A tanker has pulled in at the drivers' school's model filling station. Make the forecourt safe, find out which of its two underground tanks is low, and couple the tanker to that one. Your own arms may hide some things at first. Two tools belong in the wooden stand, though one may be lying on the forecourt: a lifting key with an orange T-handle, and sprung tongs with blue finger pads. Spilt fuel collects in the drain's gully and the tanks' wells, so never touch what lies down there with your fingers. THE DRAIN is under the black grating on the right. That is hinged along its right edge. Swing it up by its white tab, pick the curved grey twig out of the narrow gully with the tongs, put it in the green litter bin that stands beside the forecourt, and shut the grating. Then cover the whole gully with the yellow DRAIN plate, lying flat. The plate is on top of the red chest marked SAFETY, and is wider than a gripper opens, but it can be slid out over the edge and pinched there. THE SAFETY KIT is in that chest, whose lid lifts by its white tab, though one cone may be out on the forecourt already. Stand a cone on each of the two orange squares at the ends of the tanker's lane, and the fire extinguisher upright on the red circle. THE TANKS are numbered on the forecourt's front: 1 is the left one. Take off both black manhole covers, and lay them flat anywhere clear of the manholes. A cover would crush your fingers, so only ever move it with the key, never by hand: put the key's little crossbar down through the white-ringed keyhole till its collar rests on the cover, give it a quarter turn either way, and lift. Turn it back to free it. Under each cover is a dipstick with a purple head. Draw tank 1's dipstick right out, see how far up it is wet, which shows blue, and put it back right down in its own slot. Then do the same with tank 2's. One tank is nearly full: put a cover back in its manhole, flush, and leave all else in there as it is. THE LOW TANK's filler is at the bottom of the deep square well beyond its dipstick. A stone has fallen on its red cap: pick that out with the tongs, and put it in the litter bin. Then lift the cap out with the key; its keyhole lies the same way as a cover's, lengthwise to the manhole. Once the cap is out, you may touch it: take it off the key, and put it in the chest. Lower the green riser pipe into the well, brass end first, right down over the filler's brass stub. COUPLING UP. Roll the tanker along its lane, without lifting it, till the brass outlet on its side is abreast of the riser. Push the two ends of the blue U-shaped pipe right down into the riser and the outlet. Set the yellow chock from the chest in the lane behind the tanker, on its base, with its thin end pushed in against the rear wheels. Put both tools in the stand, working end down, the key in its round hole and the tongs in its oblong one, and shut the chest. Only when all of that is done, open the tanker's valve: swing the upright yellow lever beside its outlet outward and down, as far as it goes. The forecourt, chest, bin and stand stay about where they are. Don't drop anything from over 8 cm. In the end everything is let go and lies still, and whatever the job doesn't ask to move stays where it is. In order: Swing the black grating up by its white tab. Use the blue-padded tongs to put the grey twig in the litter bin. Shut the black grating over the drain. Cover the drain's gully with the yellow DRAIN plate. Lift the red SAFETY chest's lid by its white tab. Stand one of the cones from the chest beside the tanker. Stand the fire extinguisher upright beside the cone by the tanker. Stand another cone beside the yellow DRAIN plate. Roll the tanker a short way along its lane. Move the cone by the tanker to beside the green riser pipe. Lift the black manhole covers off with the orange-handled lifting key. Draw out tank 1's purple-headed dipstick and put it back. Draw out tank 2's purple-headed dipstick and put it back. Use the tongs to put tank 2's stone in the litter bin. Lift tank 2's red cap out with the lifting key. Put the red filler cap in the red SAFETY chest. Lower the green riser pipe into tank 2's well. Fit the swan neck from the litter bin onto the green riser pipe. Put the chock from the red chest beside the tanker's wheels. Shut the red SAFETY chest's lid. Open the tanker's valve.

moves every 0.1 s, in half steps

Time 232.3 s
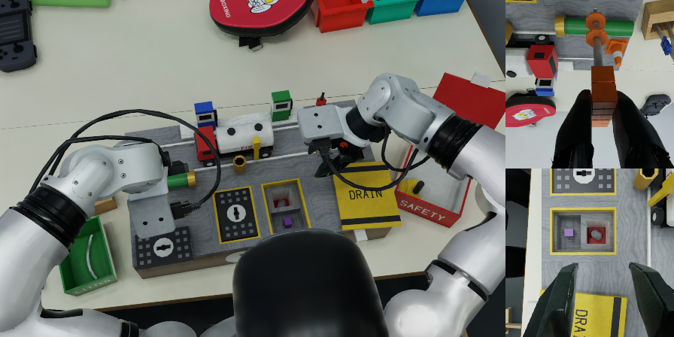C563 R519670340451587491481500598039e569624307 L456657331490588546403501477013e437612273

L420510506
L418512506499500504490
L416514506
L430512506499498504490
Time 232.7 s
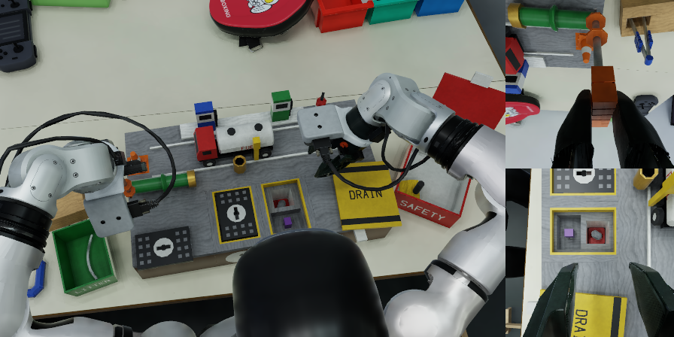C563 R519670340451587491481500598039e569624307 L442659332489588546403501475013e434616270

L430512506
L428514508499498504490
L443510506
L447508506
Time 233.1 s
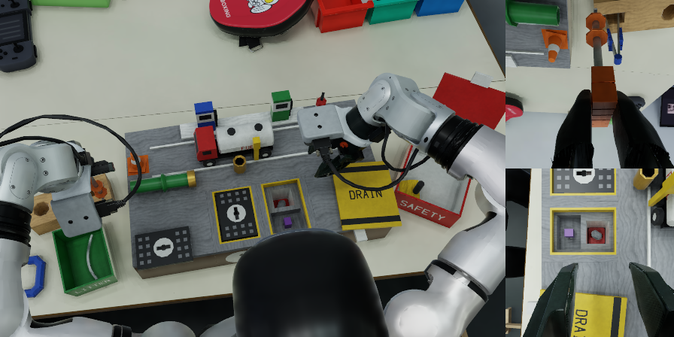C563 R519670340451587491481500598039e569624307 L431662333488588545404501473013e433617271

L445510506500500502490
L434516506
L436514507499498504490
L442514508499498504490
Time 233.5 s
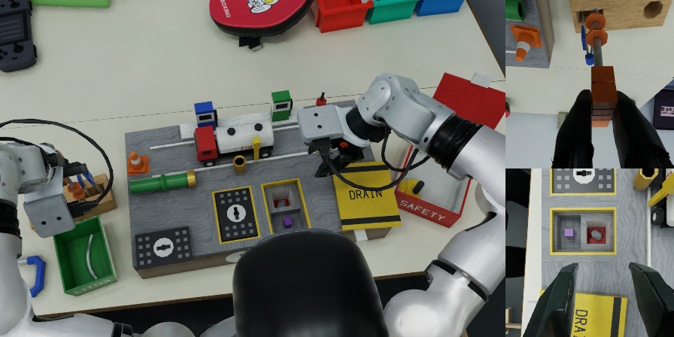C563 R519670340451587491481500598039e569624307 L420665333487589545404501471013e433618273

L446514508
L450514507499498504490
L455514505501496504490
L459514504
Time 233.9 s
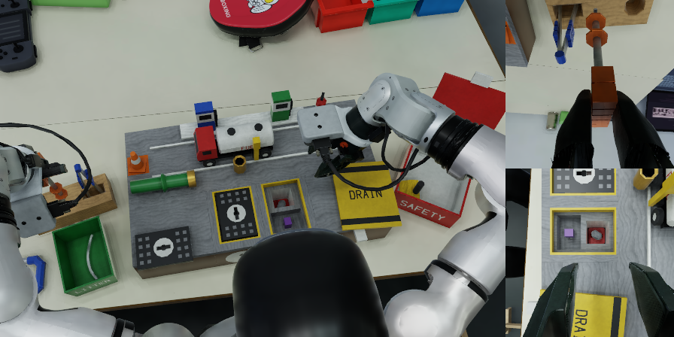C563 R519670340451587491481500598039e569624307 L412667334486588545405501468013e433620275

L463514505499498504490
L463516505
L465516505497498504490
L465518503497496504490
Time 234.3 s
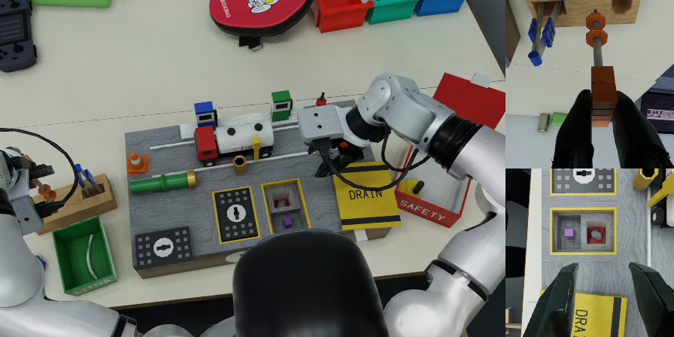C563 R519670340451587491481500598039e569624307 L406670335485588544406501466013e433621279

L465518503
L465520501499496504490
L467520501
L480512501
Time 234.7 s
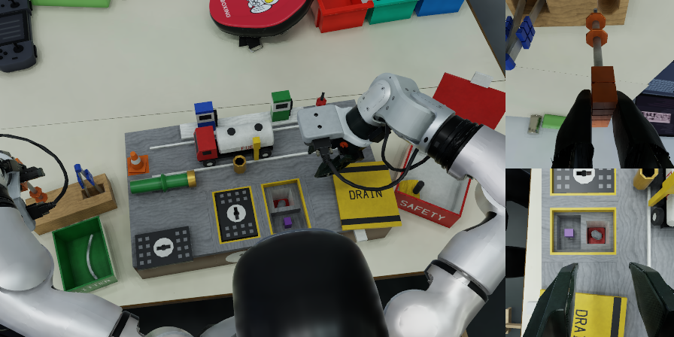C563 R519670340451587491481500598039e569624307 L401673335484588544407501464013e434624282

L482512501497498504490
L482516499
L482518499
L488510498
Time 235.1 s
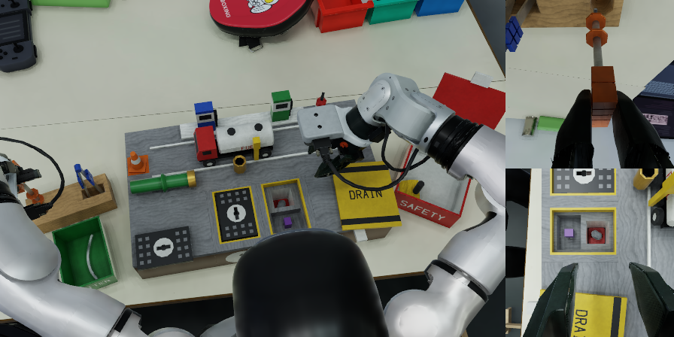C563 R519670340451587491481500598039e569624307 L399676335483588544407501463013e434626284

L490510499
L492516499497500504490
L490518497
L494518499500498502490
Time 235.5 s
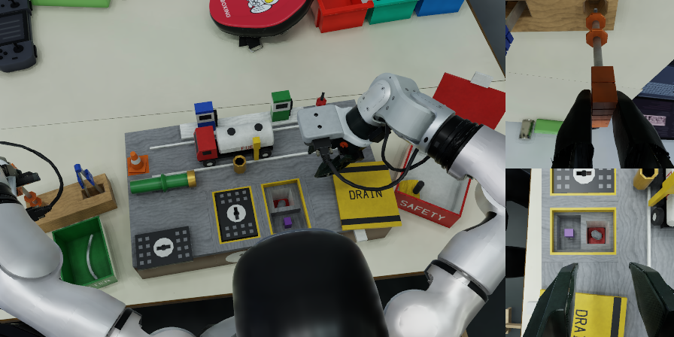C563 R519670340451587491481500598039e569624307 L398678335482589543407499462013e434627285

L497512504
L501508504
hold
hold
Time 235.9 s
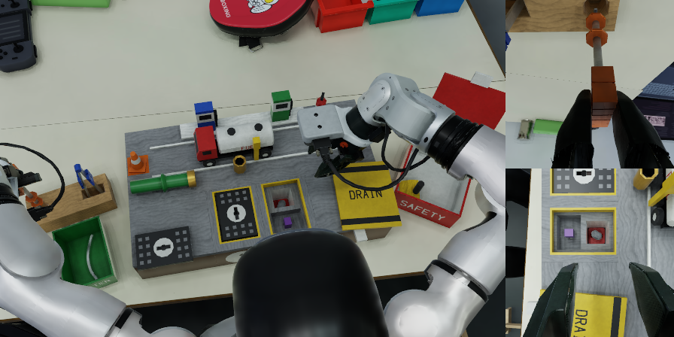C563 R519670340451587491481500598039e569624307 L397679336482588543408500462013e434628285

hold
hold
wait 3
L503506496
L503512494
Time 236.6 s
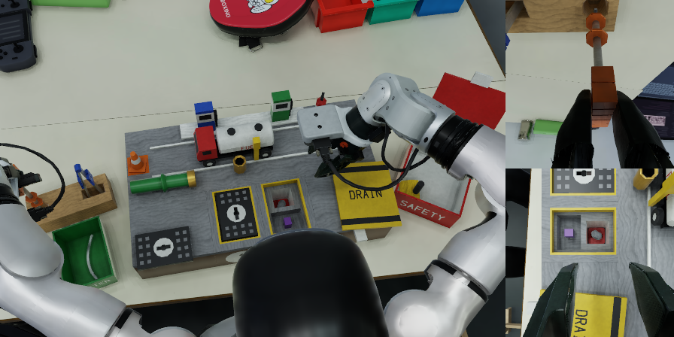C563 R519670340451587491481500598039e569624307 L397680335481588543408499462013e434628285

L503520494
L504524501
L504524503
L501524504
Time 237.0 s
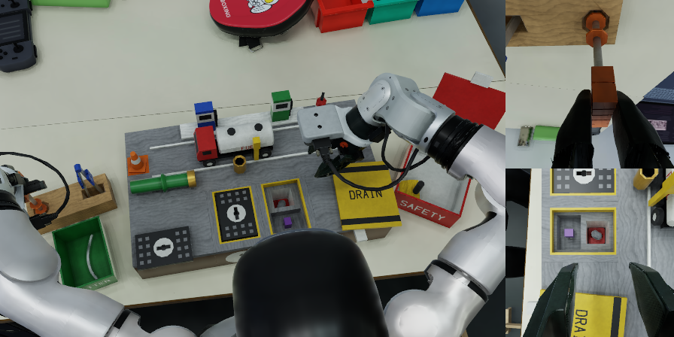C563 R519670340451587491481500598039e569624307 L398684335482589542407499462013e433629284

L499520504
L499518504
L500512502502498500490
L499512504
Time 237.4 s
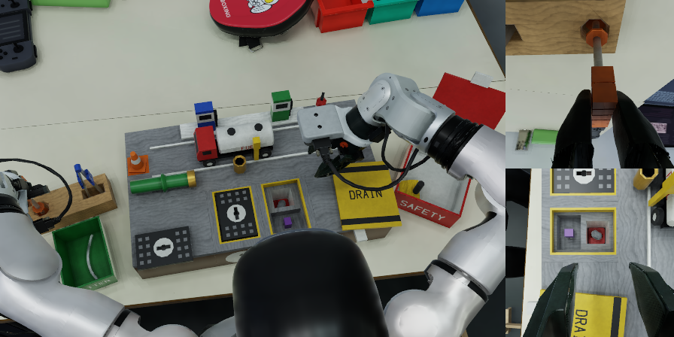C563 R519670340451587491481500598039e569624307 L397687334481589542408499462013e433631284

L503514505
L502514502
L501506504
L502502502
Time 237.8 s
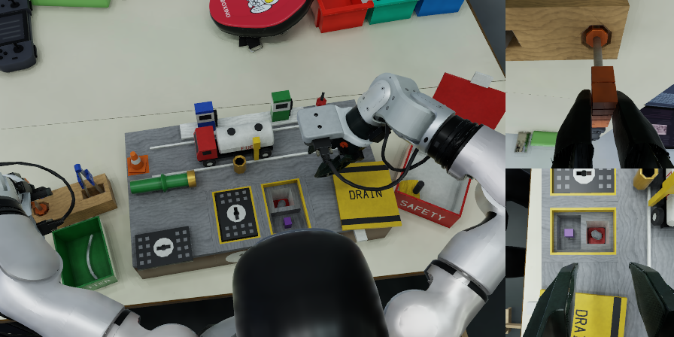C563 R519670340451587491481500598039e569624307 L398690335481589542408499461013e433632284

hold
hold
hold
L502500502500500500518
L502500500500500500518
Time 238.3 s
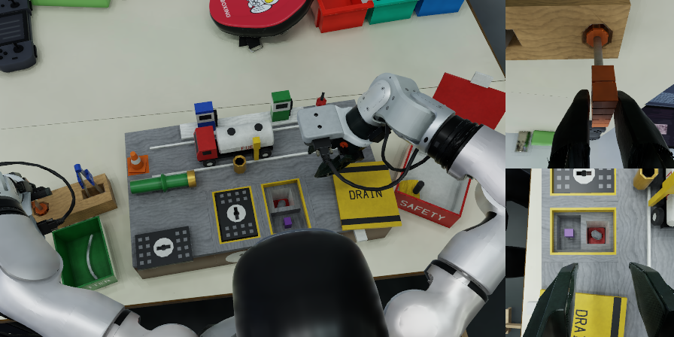C563 R519670340451587491481500598039e569624307 L398690335481588543408499462016e433632284

L500500500500500500513
hold
hold
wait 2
L503486492
